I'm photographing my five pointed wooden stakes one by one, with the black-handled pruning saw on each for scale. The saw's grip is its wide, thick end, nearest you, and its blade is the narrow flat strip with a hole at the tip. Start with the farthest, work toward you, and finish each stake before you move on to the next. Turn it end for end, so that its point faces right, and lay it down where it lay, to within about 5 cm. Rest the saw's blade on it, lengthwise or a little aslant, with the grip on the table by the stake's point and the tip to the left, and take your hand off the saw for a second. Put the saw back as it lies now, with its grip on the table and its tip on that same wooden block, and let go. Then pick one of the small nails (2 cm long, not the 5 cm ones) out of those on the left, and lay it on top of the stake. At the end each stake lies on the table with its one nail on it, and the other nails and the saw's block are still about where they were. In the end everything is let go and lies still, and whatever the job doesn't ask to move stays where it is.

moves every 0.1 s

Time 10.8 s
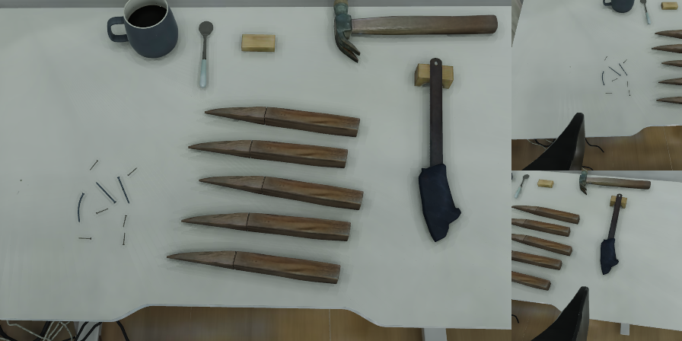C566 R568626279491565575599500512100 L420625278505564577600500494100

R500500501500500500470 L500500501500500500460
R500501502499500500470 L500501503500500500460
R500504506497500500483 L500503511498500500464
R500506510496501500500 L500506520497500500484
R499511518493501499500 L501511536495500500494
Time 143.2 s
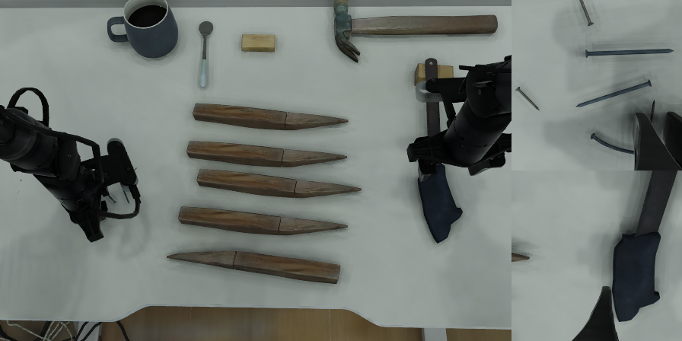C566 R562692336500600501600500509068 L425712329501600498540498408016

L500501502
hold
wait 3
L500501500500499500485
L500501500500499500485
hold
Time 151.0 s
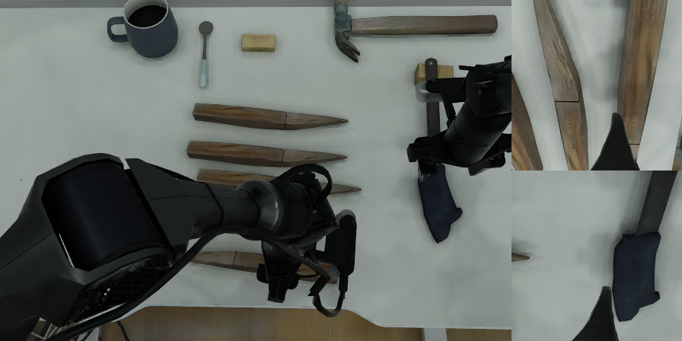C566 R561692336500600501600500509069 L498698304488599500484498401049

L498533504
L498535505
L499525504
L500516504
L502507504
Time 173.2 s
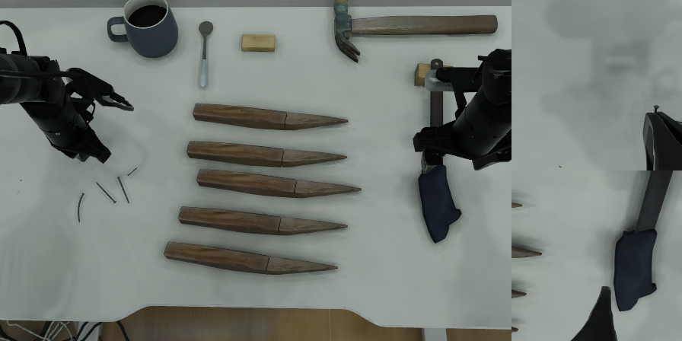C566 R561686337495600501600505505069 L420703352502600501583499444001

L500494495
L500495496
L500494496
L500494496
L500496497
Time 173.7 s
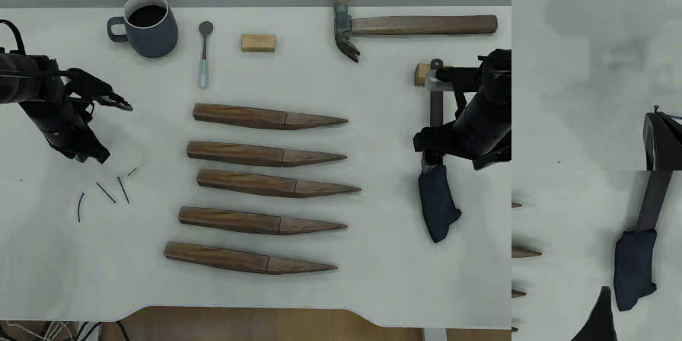C566 R561686337495600501600505505069 L420702351502600500583499444001

L501498498
hold
hold
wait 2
L503499498500501500500
L505498497500503500500
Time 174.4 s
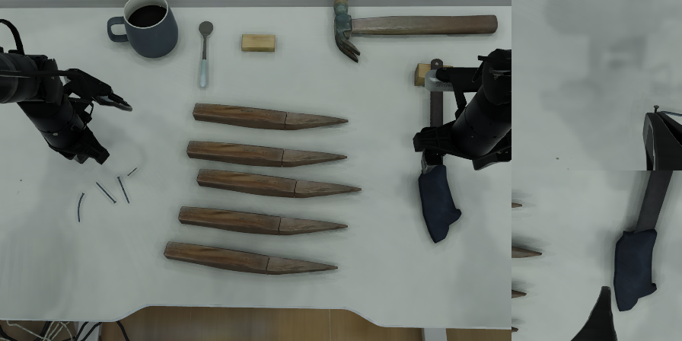C566 R561686337495600501600505505069 L420701350502600499583498444001

L519495488501510500500
L533493480501518500500
L550493471501527500500
L559495468502533500500
L564497464502536500500
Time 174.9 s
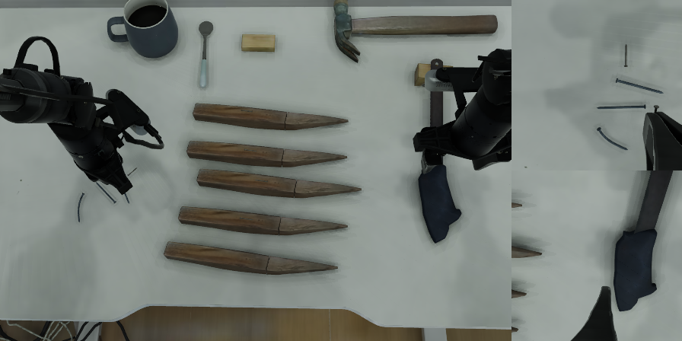C566 R561686337495600501600505505069 L436699337502600497564496423001

L565499463502537500500
L565500462502537500500
L565500463503537500500
L565502462503537500500
L565503462503538500500
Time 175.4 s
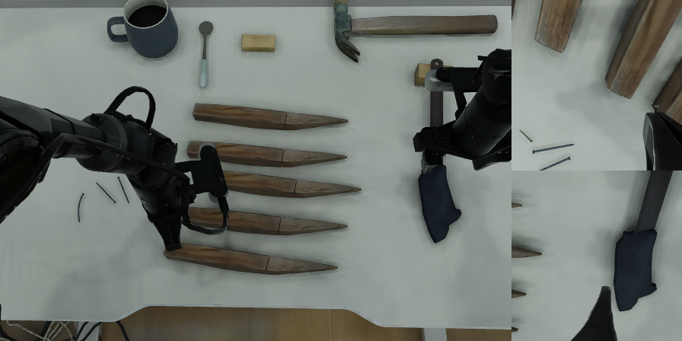C566 R561686337495600501600505505069 L462698320501600497519496402001

L560508465502535500500
L554514467502532500500
L538518478501523500500
L527518488502515499500
L515513498502508499500
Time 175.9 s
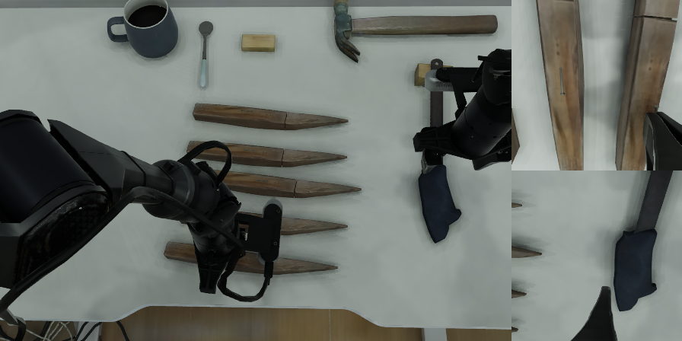C566 R561686337495600501600505505069 L477703308499600497486497401001

L510509502502505499500
L507506503501503499500
L506504503501503499500
L506504503501503499500
L505503503
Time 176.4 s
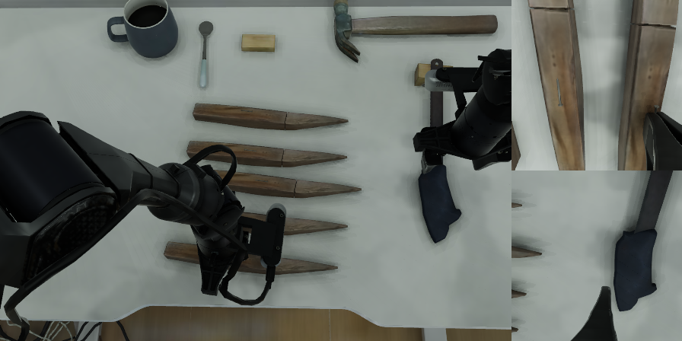C566 R561686337495600501600505505069 L478704308499600497484497401001

L505503503
L504503502
L503502501
L502501501
hold
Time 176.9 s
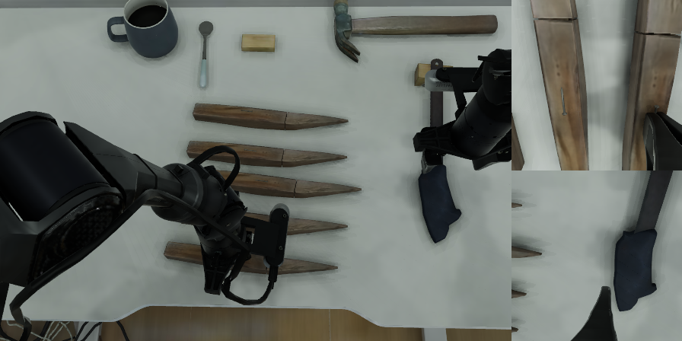C566 R561686337495600501600505505069 L479705308500600498483498402001

hold
hold
hold
L500500500500500500540
L500499500500500500540
L500499500500500500537
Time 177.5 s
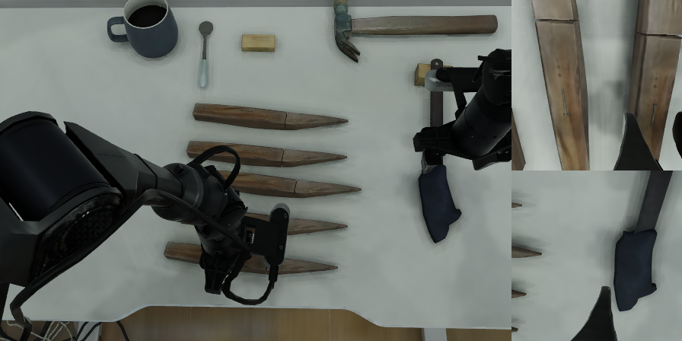C566 R561686337495600501600505505069 L480705308500600498483498402038

L500499500500500500517
L500496500500500500505
L500493500
L498478503
L496462507
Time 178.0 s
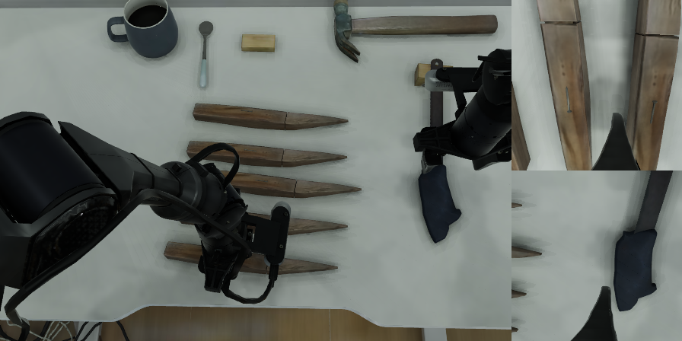C566 R561686337495600501600505505069 L480701309501600498481499402049

L489447516
L483439523
L480447527
L480458527
L485476518
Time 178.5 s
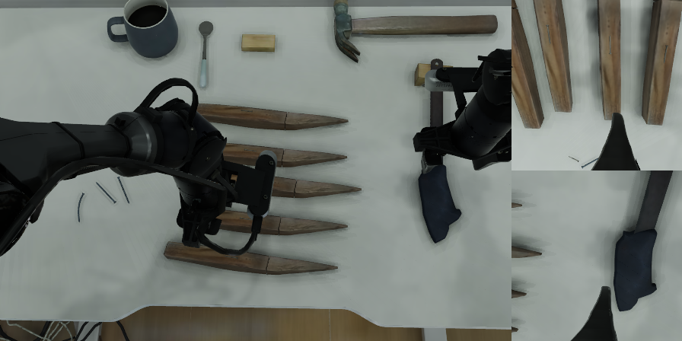C566 R561686337495600501600505505069 L475682320501600499481499402049

L490487510
L495493503
L497495500
L499495500
L499495500
L499496500
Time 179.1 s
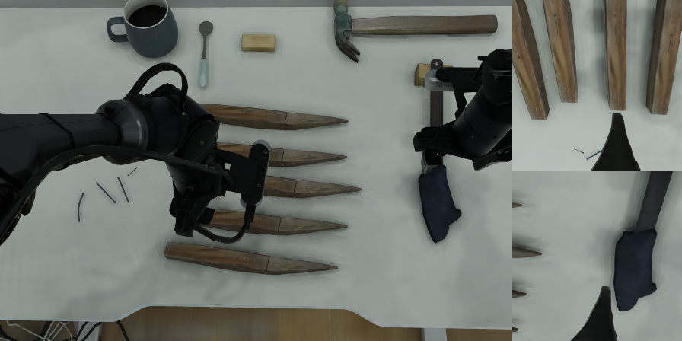C566 R561686337495600501600505505069 L473681321500600498480499402049

L499496500
L499496500
L500497500
hold
hold
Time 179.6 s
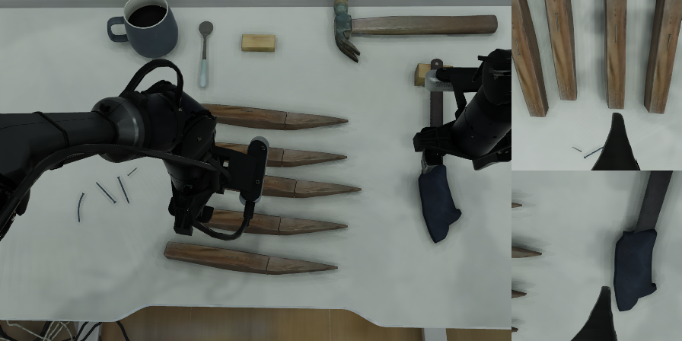C566 R561686337495600501600505505069 L473680321501600498482498402049

hold
hold
hold
hold
hold
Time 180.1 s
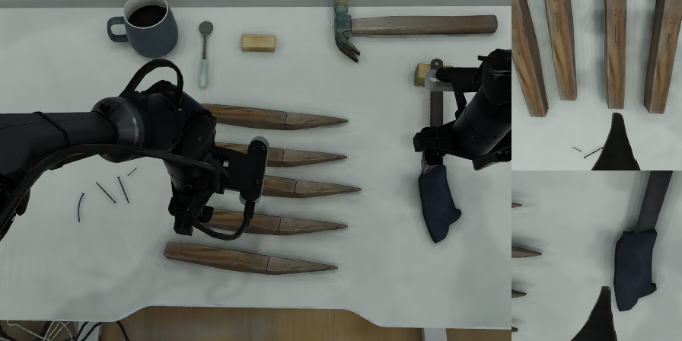C566 R561686337495600501600505505069 L473680321501600498482498402049

hold
hold
hold
hold
hold
